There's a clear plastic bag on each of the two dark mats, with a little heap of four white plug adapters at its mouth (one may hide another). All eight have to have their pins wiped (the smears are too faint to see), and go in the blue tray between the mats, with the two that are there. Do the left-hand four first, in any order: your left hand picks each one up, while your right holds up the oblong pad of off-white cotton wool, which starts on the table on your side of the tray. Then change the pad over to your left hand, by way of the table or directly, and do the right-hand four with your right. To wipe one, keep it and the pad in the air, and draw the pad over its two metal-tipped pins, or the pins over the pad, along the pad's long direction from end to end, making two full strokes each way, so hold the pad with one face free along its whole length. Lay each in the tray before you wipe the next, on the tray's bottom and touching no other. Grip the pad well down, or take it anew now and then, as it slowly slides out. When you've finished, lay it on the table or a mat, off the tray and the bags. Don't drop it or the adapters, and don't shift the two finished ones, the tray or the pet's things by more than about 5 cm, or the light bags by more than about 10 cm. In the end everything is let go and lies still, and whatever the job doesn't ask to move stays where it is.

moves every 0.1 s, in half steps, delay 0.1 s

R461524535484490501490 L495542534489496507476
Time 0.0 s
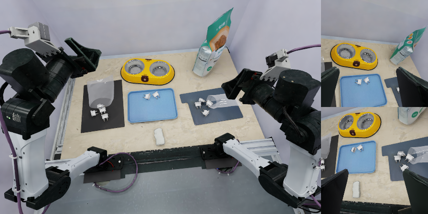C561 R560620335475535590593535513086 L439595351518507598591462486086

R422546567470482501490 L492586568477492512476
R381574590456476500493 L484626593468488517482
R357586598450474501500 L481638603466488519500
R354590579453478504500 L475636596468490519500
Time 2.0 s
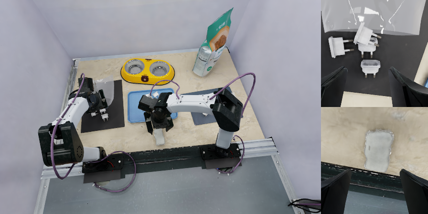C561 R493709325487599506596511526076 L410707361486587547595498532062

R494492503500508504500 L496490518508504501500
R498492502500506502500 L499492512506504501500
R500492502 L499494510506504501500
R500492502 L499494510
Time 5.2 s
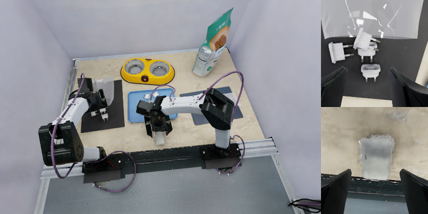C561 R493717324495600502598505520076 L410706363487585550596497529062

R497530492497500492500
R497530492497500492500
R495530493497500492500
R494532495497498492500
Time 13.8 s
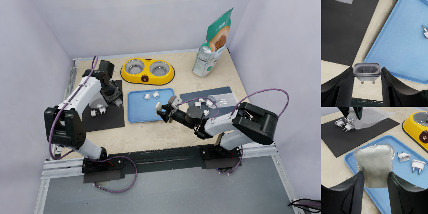C561 R492688349414502552552499586034 L441693365500597526581484557038

L644448461456416474490
L642446463456416478490
L623462453461440486490
L606476441466462493490
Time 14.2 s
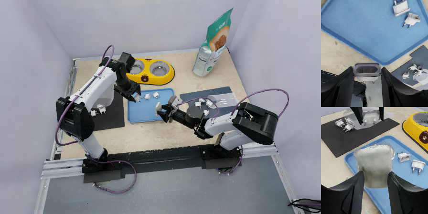C561 R492688349414502552552499586034 L467684365509598515555482581038

L555494445474478500490
L518500459480486502490
L490502475486488505490
L482502482488492505490
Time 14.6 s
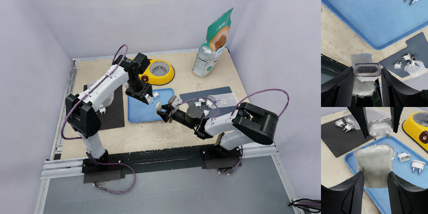C561 R492688349414502552552499586034 L480681359512599508547487587038

L481502486490494505490
L483502486491496505490
L485504489492496503490
L489502491494498503490
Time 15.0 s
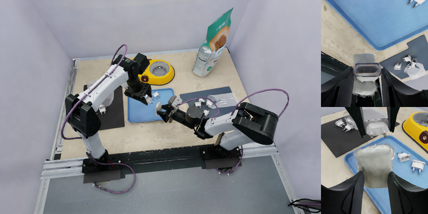C561 R492688349414502552552499586034 L479681358510599506545490589038

L492502495
L496502498
hold
hold
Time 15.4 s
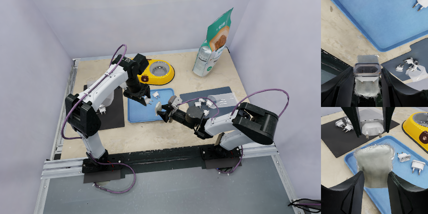C561 R492688349414502552552499586034 L478682357509600503544493589038

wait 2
L512512497498504500490
L519522494496508502490
L525528492494510503490
L525528492496510504490
L527520490498510502490
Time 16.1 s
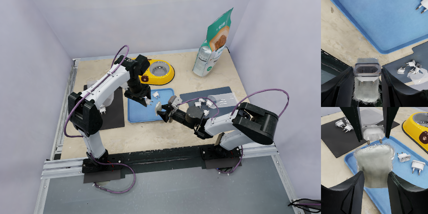C561 R492688349414502552552499586034 L478684357507600501544496590038

L527508490500510500490
L525502492502510498490
L527500492504510498490
L527500490504510498490
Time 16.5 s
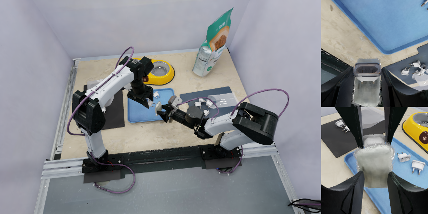C561 R492688349414501552552499586034 L481687356506600498548499588038

L525500492504510498490
L520500496502508498490
L514500499502506498490
L512502499502506498490
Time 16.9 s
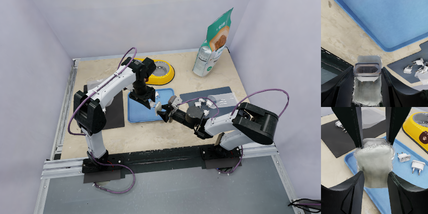C561 R492688349414501552552499586034 L483686355506600498550498587038

L510500497502506498490
L508500497
L508500497
L506500499
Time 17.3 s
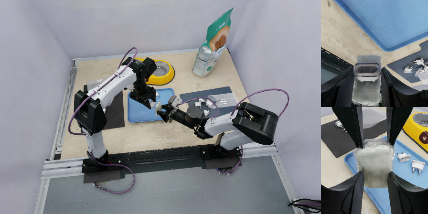C561 R492688349414501552552499586034 L484686355506600499551498586038

L506500501
hold
hold
hold
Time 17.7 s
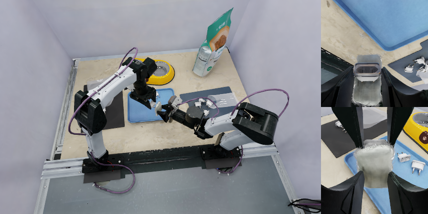C561 R492688349414501552552499586034 L484686355506600499552498585038

L487496507502494498490
L473490514502488498490
L477448510515490489490
L483404507526492480490
L492408499526496482490
L499428494519498486490
L504462496509500493490
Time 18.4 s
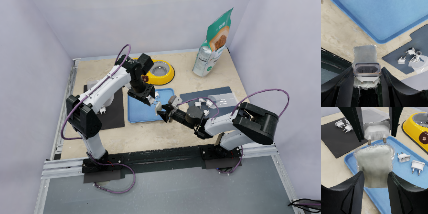C561 R492688349414501552552499586034 L484678356513599509551485585038

L502488498
L500492498
L496494500
L494496501
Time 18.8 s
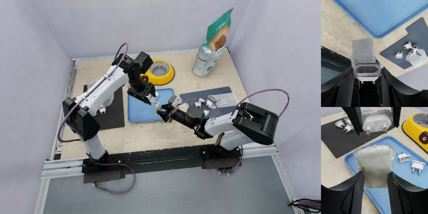C561 R492688349414501552552499586034 L485675355516598511551482584038

L494496501
L494496501
L494498501
L494498501
L494500501
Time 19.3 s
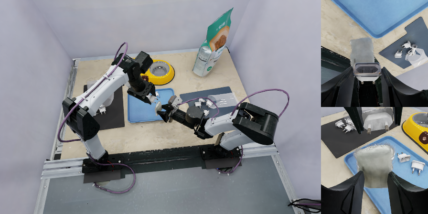C561 R492688349414501552552499586034 L485674355516598511551482584038

L494500501
L496500500
hold
L498516500496498504490
L496530500491498507490
L496560500483500513490
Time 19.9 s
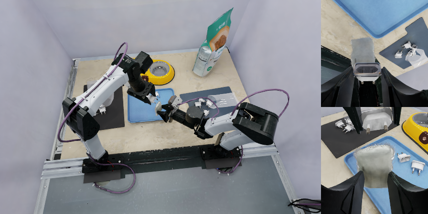C561 R492688349414501552552499586034 L485675355516598511551483584038

L496586498476500518490
L494588495476500518490
L491594493474500520490
R498484500503500506490 L489602491472500522490
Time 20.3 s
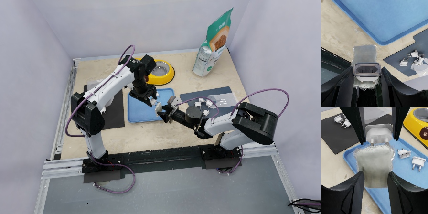C561 R493691349415506552552499585034 L485683356510599503551493586038

R496472502505500510490 L489602491472500520490
R494458501509500517490 L487600491474500520490
R492444503512498521490 L485592491478500520490
R490436503514498523490 L483564492486500517490
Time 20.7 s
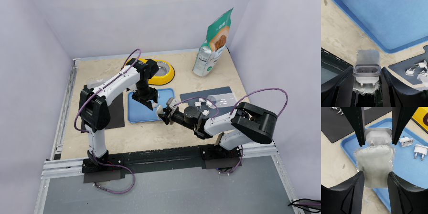C561 R494696349416514552553500585034 L486691355506599492551504586039

R490436505516498524490 L480542494495500514490
R488436503516498524490 L480502496507500507490
R490438503514498521490 L480472496516500501490
R490442503514498519490 L482448498522500496490
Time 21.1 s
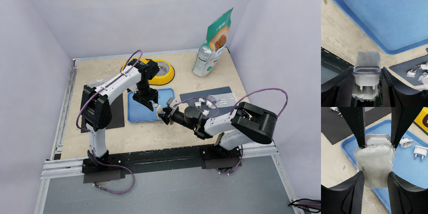C561 R493694349415511552552500585034 L486692355507599491551504586038

R494460503509498513490 L482434500527500494490
R498496502 L486446499521500494490
R502552502490502481490 L492450497519500494490
R504582500484502472490 L492480497510500499490
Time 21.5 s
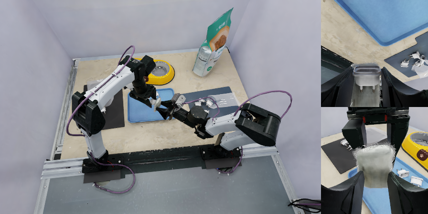C561 R491677349415487551551500586034 L485682356511599501550493586038

R506586501483502470490 L494506499502502502490
R506580501484502472490 L494542499491502509490
R508568499486502475490 L494572497482502516490
R508562499488502477490 L494570497485502515490
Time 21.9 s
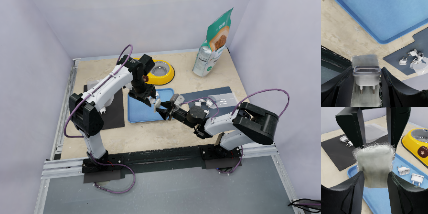C561 R491680349414491551551500586034 L484682356511599502550492586038

R508552497488502481490 L492584495480502518490
R506540499491502485490 L489588493478500518490
R506528499493502489490 L490570495485502515490
R506518499497500494490 L490566495485502515490
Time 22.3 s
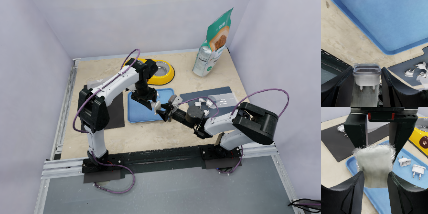C561 R491686349414499551551499586034 L485692356504600493550504586038

R504508498 L491552493489502511490
L492520495497502506490
L492498497504502500490
L494456497515502493490
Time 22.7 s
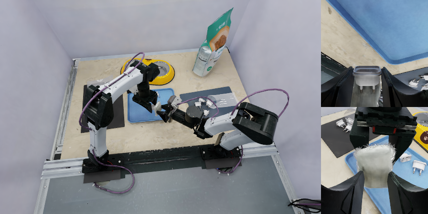C561 R492688349414502551551499586034 L484698355501599487550511586038

L494420497525502486490
R500496500 L496386498534502479490
R500494500 L496368500540502476490
R500494500 L498390498534502479490
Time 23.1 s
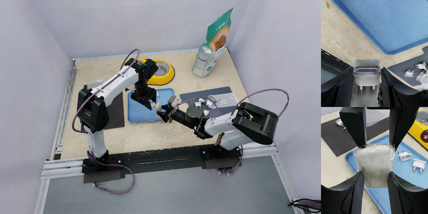C561 R492688349414503551551499586034 L484688355507600497550499587038

R500494502 L502416500526502484490
R500494502 L502456502515502491490
R500494502 L502480502508502497490
R498494500 L498490498
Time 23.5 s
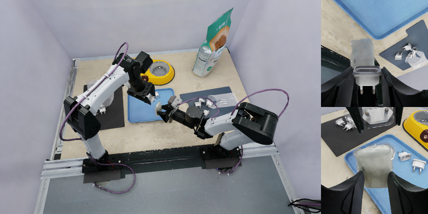C561 R492688349414502551551499586034 L484676356515598509549485586038

R498494500 L498490498
R498496500 L500490498
L498492498
L500492498
L498492498
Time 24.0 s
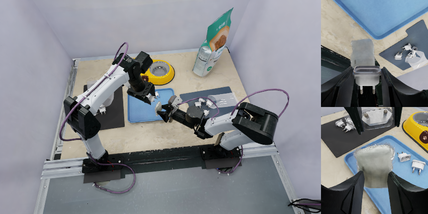C561 R492688349414502552552499586034 L484675356515598509549484586038

L500494498
hold
L500504500
L498506500
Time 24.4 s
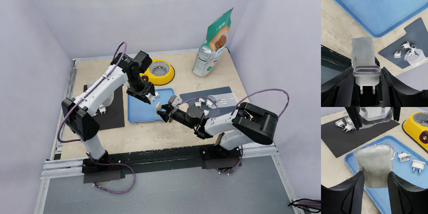C561 R492688349414502552552499586034 L484674355516598511550482585038

L498506500
L498506500
L498506500
L498506500
L498506498
L498506498
L498504500
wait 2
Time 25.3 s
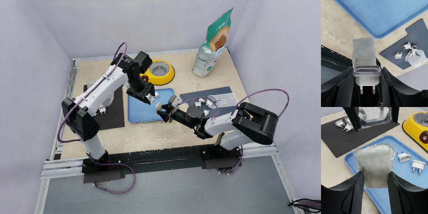C561 R492688349414502552552499586034 L484674355515598511550483585038

hold
L502508502
L504514502500498500490
L506520503
L508520505500496498490
L511516507
L511516507502494496490
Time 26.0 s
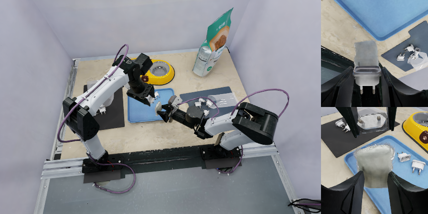C561 R492688349414502552552499586034 L484677355514599509550485585038

L511508507502496496490
L511502507502496496490
L510496505502496496490
L510496505
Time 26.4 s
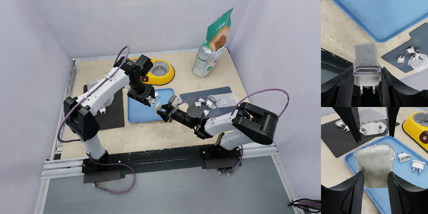C561 R492688349414502552552499586034 L484679355514599509550485585038

L510496505
L510496505
L508496503
L508498503
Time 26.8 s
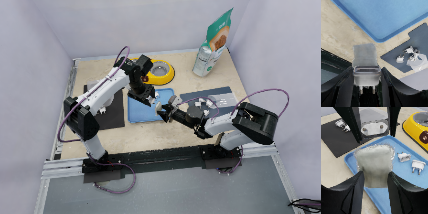C561 R492688349414502552552499586034 L484679355514598510549484586038

L504498502
hold
hold
hold
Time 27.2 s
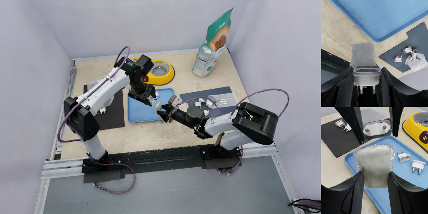C561 R492688349414502552552499586034 L485679355515598510548484586038

L500516498496500504490
L500532496491500507490
L499562494483500513490
L497590494474502518490
L493600491472500520490
L491604489470500521490
L487602487470500521490
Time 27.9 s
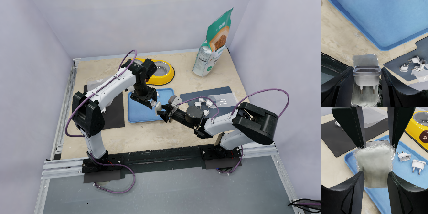C561 R492688349414502552552499586034 L485689356509600501549495587038

L489594487472500520490
L487584485474500518490
L487572485478500516490
L489534487487500509490
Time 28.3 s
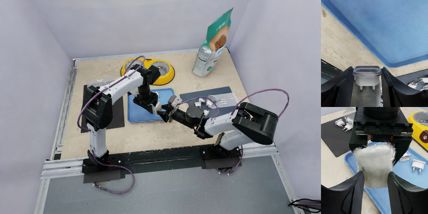C561 R492688349414502552552499586034 L485702355500600490549508587038

L491504489496500502490
L493460491507500495490
L495426493517500487490
L496394498526500480490
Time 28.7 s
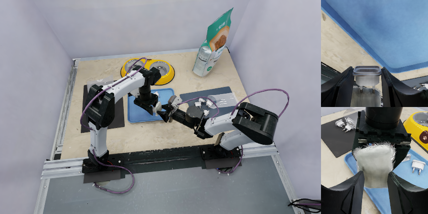C561 R492688349414502552552499586034 L485704355499599488549511587038

L498378498530502477490
R502508498 L498398496524502480490
R502510498 L500426496517502485490
R502510498 L500474496504502496490
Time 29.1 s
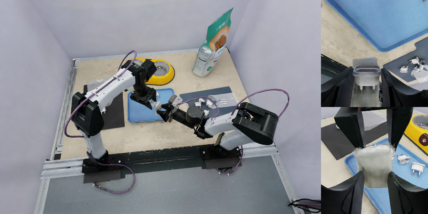C561 R492687349414500552552499586034 L485688356509600504549492587038

R502510498 L498504496496500502490
R502510498 L497538494485502509490
R502510498 L497568492477502514490
R502508498 L495572490476500516490
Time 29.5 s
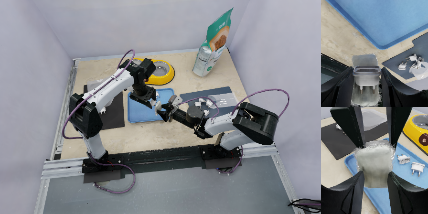C561 R492687349414500552552499586034 L485687356510599505549491587038

R502506498 L493584487472500518490
L489584485472500518490
L489572483474500516490
L489566483477500514490
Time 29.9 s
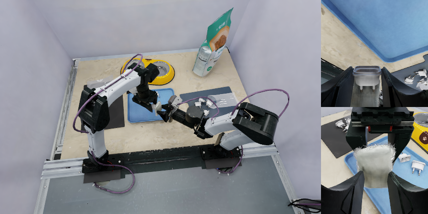C561 R492688349414501552552499586034 L485698356502600495549504587038

L489554483481500512490
L491520485490500505490
L493494487496500500490
L495448491509500491490
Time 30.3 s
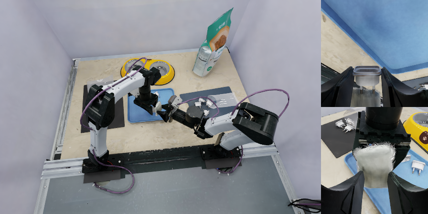C561 R492688349414502552552499586034 L485704355498599489549510587038

L497410494520500484490
L498374496530500477490
L500356498535502473490
L500384496528502476490
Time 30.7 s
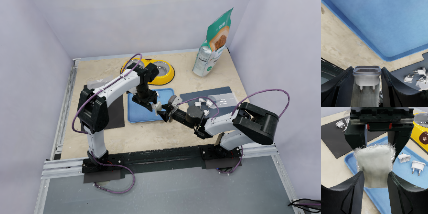C561 R492687349414501552552499586034 L485693356506600500549497587038

L502414498520502484490
L502452496509502491490
R500504500 L502474498505502494490
L501484494
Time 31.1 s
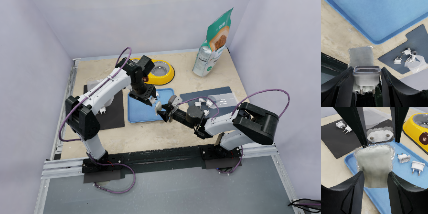C561 R492687349414501552552499586034 L485681357514598511548483586038

L499486494
L499486492
L499486492
L499486494
L499488494
L498494496
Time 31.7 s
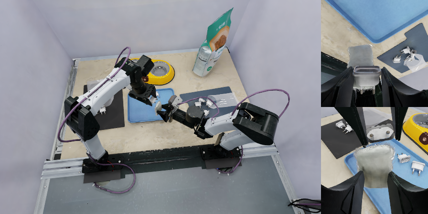C561 R492687349414501552552499586034 L485679356515598512548482586038

L498498498
L500500498
hold
hold
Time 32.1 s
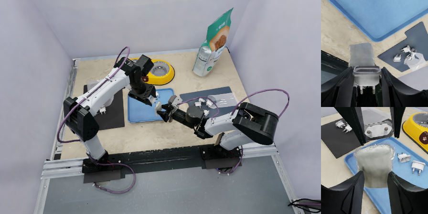C561 R492688349414501552552499586034 L485679356516598512548482586038

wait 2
L461512531507500513490
L420524563514502523490
L397554593526502545490
L385582614537500562490
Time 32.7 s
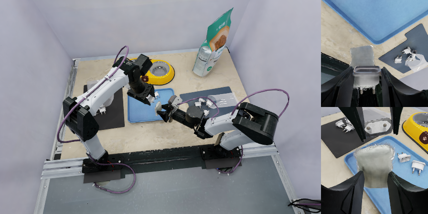C561 R492688349414501552552499586034 L481679359513598514550482585038

L393608619541502576490
L399628623543504582490
L396628631544502586490
L393620635548502587490
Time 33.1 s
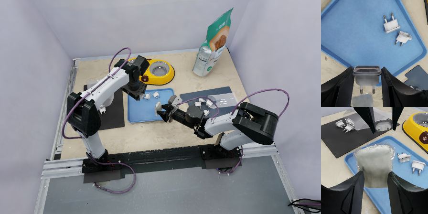C561 R492688349414501552552499586034 L467692372483594530557485581038

L409612616538500574490
L425610594527500563490
L446590563514498545490
L456576540507496533490
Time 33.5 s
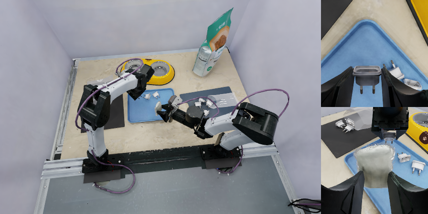C561 R492688349414501552552499586034 L459707385460581542564492577038

L464558523502496524490
L469548515500496520490
L469542509498496518490
L471538509501494516490
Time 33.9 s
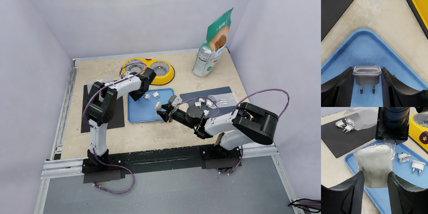C561 R492688349414501552552499586034 L457715388453577542565498576038

L473528510503494514490
L473522512503494512490
L475518512503494510490
L475516512505494510490
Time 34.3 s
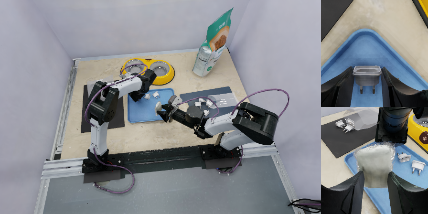C561 R492688349414501552552499586034 L456717388451577541565500576038

L475518510505494510490
L475518510505494510490
L477516508503496510490
L482514502501496508490
L490508497
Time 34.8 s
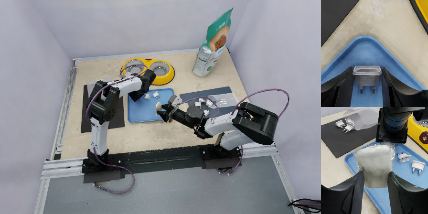C561 R492688349414501552552499586034 L454719390448575542564501577038

L494504495
L499504494
L500502496
hold
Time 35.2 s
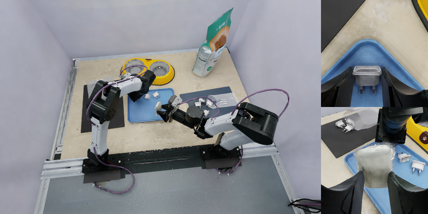C561 R492688349414501552552499586034 L453719390446573542563502577038

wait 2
L502500498498500498518
L502500498498500498518
L502500498498500498517
hold
